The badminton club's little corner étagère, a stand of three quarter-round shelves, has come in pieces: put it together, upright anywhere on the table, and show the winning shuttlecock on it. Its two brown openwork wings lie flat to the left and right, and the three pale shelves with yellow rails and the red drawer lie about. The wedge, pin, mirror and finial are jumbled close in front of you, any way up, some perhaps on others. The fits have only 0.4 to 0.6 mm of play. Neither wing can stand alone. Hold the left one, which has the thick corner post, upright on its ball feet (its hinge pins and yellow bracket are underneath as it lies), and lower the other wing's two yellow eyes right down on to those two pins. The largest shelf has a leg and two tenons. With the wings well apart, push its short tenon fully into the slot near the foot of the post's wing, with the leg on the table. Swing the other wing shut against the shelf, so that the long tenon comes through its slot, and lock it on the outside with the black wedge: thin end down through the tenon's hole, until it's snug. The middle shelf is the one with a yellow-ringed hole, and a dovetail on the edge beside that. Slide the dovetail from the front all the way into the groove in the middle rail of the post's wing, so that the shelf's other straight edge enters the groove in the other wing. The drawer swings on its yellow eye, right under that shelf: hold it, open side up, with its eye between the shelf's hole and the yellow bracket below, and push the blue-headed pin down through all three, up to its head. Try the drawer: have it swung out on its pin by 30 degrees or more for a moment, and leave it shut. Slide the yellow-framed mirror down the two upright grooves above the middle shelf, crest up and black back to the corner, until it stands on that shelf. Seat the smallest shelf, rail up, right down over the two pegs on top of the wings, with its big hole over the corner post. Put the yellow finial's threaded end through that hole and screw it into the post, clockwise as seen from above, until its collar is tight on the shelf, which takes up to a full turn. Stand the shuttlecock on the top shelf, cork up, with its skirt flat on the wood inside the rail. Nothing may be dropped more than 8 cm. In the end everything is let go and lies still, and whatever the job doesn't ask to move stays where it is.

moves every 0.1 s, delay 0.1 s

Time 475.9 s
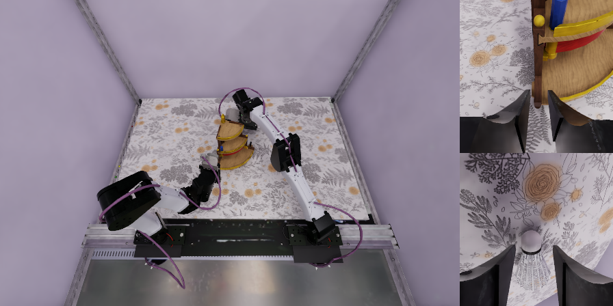C559 R527712422505590542516457589045 L481699358523523594597499476021

R505504504
R504499504
R505498503
R505499503
R505499503
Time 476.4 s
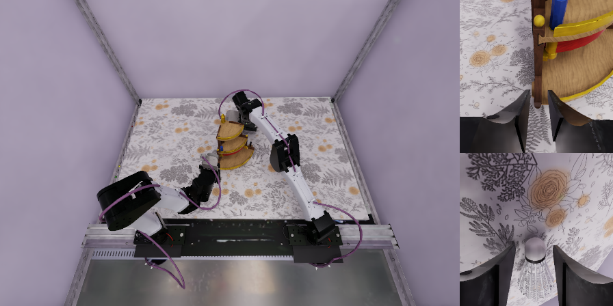C559 R527713422505591542515458589045 L481699358523523594597499476021

R504499502
R504499502
R503499501
hold
hold
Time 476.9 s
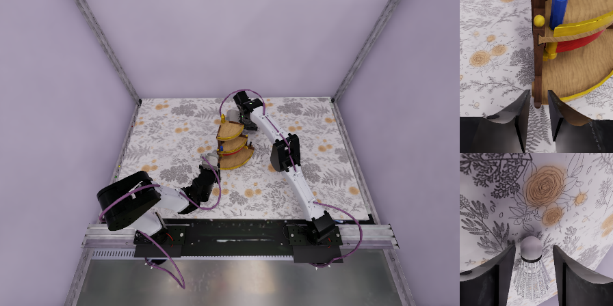C559 R528713423505590542514457589045 L481699357523523594597499476021

hold
hold
R500502498
R500504497
R500505497
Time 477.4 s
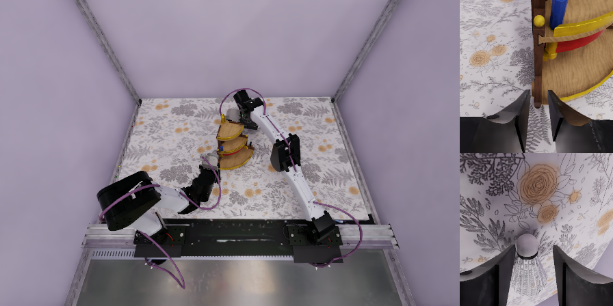C559 R528711424504590544514456589045 L481699357523523594597499476021

R500505497
R500505497
R499504498
R499502499
R499502499
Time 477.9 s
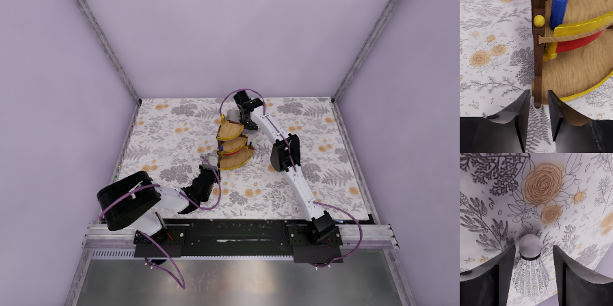C559 R528713423505591542514458589045 L481699357523523594597499476021

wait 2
R498496502
R498496502
R498496502
R499496503
R499496503
R499496503
R498496502
R498496502
R499496502
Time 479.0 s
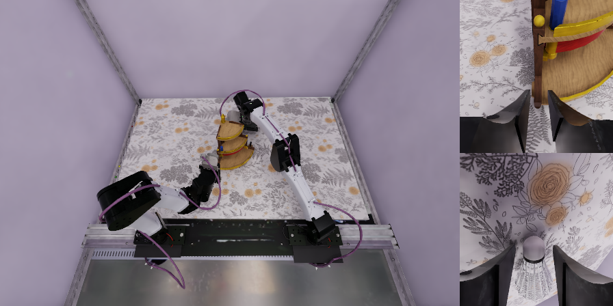C559 R529714422506591541514458590045 L481699357523523594597499476021

R499496502
R499496501
R499496500
R500496500
R500496500500500500495
R500496501500500500495
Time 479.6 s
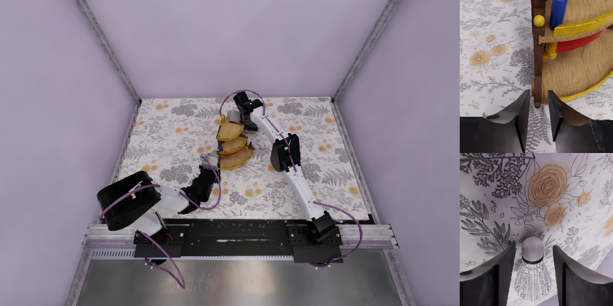C559 R528714423506591542514458590045 L481699357523523594597499476021

R500496500500500500495
R501501499499500499492
R503514495496500498495
R504517494495500497492
R502512496497500498492
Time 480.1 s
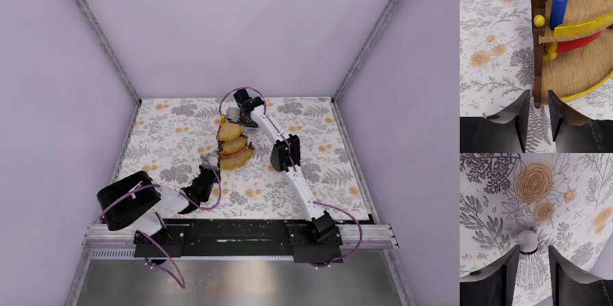C559 R528712423505590543514457589035 L481699357523523594597499476021

R501504499499500499495
R500496501501500500492
R499492503503500501492
R499494503502500501495
R499495502502500501492
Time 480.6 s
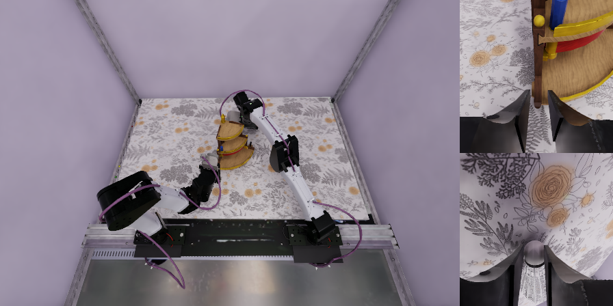C559 R528715422506591540513459590023 L481699357523523594597499476021

R499491502502500501495
R498492502502500501495
R499492502502500501506
R499492502
R499492502
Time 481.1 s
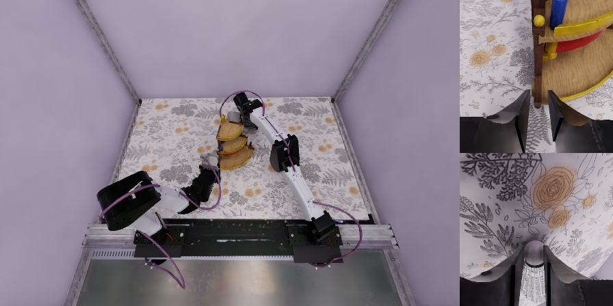C559 R528715422506591541513459590022 L481699357523523594597499476021

R499492502
R499493502
R499494502
R499495501
R499498500
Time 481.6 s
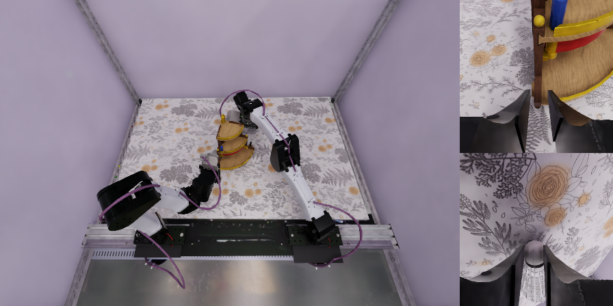C559 R528714423506591542514458590022 L481699357523523594597499476021

R500498501
R500498501
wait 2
R501502498
R501505497
R501505497
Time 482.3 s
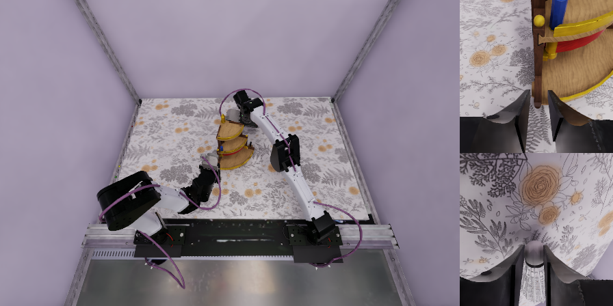C559 R528712423505590543514457589022 L481699357523523594597499476021

R501504498
R501503498
R501503499
hold
hold
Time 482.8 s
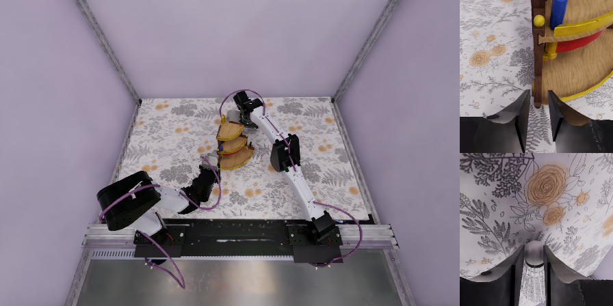C559 R528713423505591542514458590022 L481699357523523594597499476021

hold
R500493496 L497496496500500501509
R500486493 L493493491499500502509
R502478489501501500500 L489487486499500503507
R502468490503501502500 L486485483500499504500
R496462493507503505500 L483481480500499505500
